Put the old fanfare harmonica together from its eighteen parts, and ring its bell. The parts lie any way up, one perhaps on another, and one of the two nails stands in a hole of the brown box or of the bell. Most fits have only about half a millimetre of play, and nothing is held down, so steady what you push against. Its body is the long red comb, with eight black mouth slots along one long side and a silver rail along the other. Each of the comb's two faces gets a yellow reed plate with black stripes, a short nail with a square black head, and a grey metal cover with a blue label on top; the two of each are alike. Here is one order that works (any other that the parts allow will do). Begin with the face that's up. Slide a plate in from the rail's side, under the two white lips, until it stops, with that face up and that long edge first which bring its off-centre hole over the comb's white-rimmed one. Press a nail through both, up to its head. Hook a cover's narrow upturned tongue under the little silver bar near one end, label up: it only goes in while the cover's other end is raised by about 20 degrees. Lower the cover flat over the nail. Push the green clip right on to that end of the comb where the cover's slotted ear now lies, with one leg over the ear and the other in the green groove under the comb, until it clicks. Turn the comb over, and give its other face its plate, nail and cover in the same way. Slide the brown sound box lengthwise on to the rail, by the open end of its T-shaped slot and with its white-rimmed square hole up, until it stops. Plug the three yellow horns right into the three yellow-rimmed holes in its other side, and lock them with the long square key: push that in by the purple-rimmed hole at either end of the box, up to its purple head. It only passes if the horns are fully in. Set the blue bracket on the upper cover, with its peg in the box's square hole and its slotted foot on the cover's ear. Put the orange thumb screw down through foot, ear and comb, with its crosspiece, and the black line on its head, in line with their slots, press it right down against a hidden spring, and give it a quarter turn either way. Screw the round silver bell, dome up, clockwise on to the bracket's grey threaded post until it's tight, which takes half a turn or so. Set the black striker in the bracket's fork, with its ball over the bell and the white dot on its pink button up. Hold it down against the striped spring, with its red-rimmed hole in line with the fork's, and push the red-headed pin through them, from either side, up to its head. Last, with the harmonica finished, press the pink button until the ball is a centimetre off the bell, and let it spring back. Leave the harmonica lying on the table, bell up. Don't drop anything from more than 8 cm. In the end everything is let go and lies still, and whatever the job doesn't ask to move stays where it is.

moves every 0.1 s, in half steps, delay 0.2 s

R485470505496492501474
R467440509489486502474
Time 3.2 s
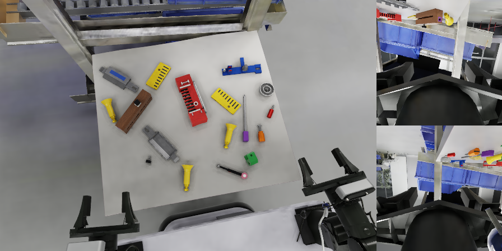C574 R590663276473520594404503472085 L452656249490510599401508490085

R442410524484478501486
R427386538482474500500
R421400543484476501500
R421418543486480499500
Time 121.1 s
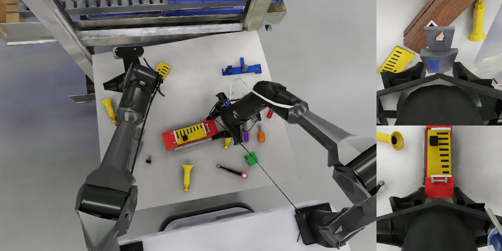C574 R521686299448584483470501595050 L460671328471589535405476481044

L570498470491550486490
L572498468491552484490
L574498469494552482490
L576496469494552482490
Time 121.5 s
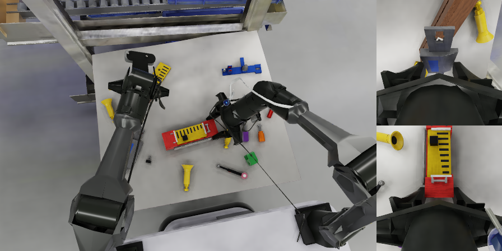C574 R521686299448584483470501595050 L466671322482593532403478508044

L576496469496552481490
L577498467496550479490
L577498465499550477490
L579498466499550477490
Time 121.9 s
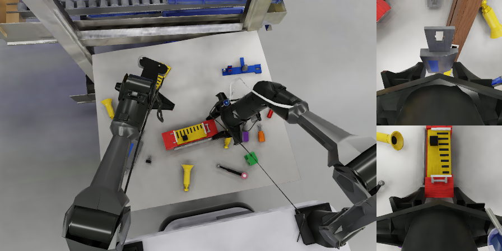C574 R521686299448584483470501595050 L473670315495596529408484537044

L581496466501550476490
L581496466501550476490
L581498464502548474490
L581498464503548474490
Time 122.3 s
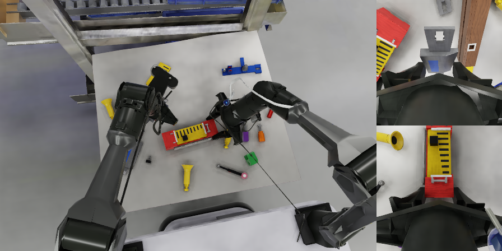C574 R521686299448584483470501595050 L480669308507596525421490561044

L582498462504548472490
L582498462504548470490
L579498466504542470490
L576498471504536470490
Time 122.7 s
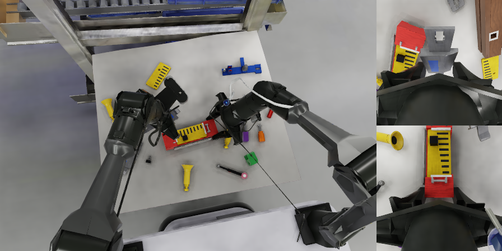C574 R521686299448584483470501595050 L487669301520596521441495580044

L569498476504528472490
L558498486503516476490
L553502489501512476490
L553504493501510476490
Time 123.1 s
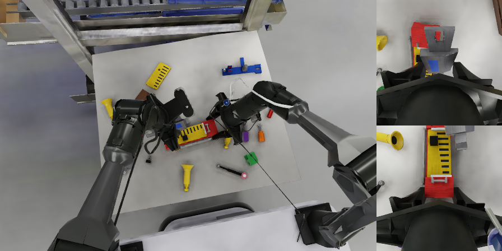C574 R521686299448584483470501595050 L492669296529594517458496591044

L553506491499510475490
L551504490499508477490
L551504490499508477490
L551504490499508475490
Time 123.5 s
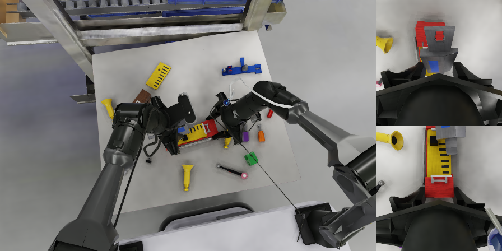C574 R521686299448584483470501595050 L494670294532594515465497594044

L549502492499506477490
L546500497499500477490
L541498501496496479490
L540498502496494479490
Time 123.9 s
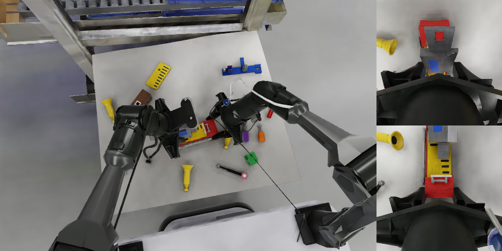C574 R521686299448584483470501595050 L496670292534593514472496596044

L540498502496494479490
L538498502496494479490
L535500501496494481490
L529500500497496485490
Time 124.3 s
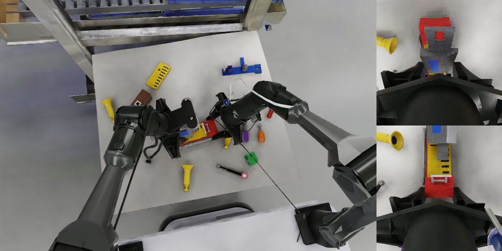C574 R521686299448584483470501595050 L497670293537592514470497596044

L520500500496496489490
L515502499497498493490
L506502499
hold
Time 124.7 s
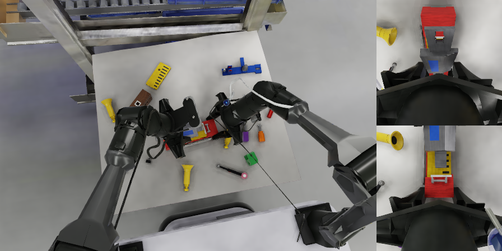C574 R521686299448584483470501595050 L500670293542590514469500595044

hold
hold
hold
L502506500
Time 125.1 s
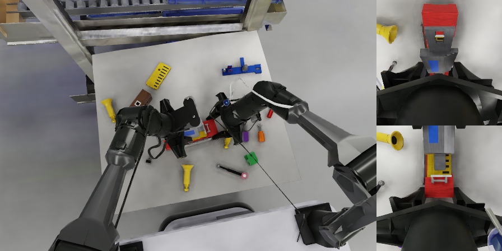C574 R521686299448584483470501595050 L501670293543589514468500595044

L506512501500502502490
L508514502
L508514502
L507514504
L509514504
L505510503
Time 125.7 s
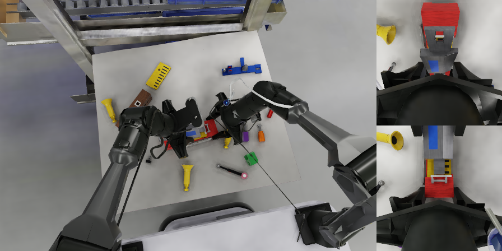C574 R521686299448584483470501595050 L502673293542590513469501595044

L504504501
hold
hold
hold
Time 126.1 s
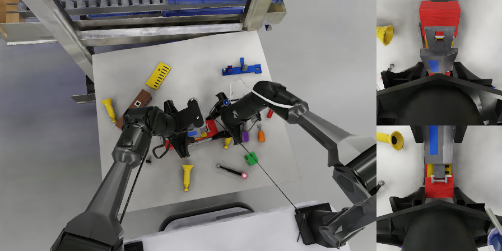C574 R521686299448584483470501595050 L503674293542590513469501595044

L502502500500500498490
L506504501
L507502506500498498490
L510498510502496498490
L510496508
L512494509503498497490
L512494509
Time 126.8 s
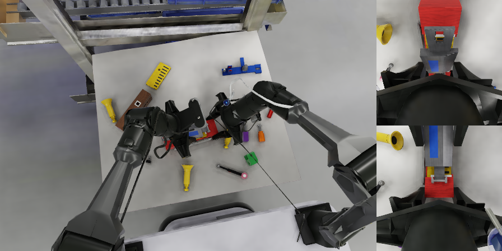C574 R521686299448584483470501595050 L504675293543589514469500595044

L512492509
L513498507500500498490
L513502505500502500490
L509502504
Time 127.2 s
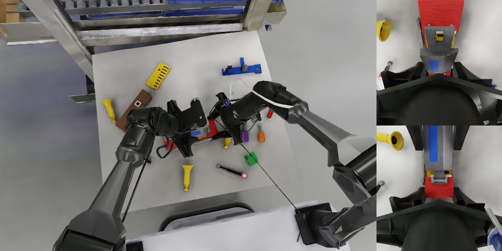C574 R521686299448584483470501595050 L506675294544589514469501595044

L505500503
L503500503
hold
hold
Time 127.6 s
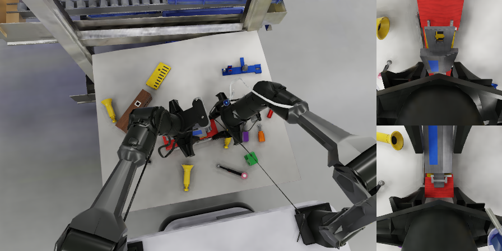C574 R521686299448584483470501595050 L507675294544589514469500595044

hold
hold
hold
hold
hold
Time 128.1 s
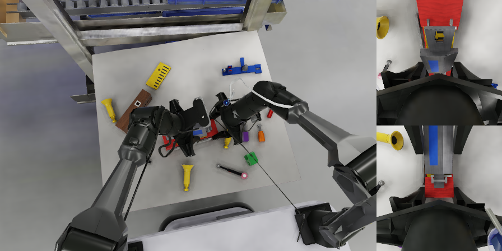C574 R521686299448584483470501595050 L507675294544589514470500595044

hold
L498508498502500490490
L495518497504500482490
L495518497503500484490
L495518495504500480490
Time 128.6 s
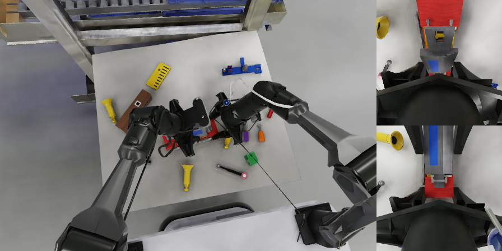C574 R521686299448584483470501595050 L507675294547587514470501595044

L495520495505500477490
L497522493503500476490
L497524493501500478490
L498526491500498480490
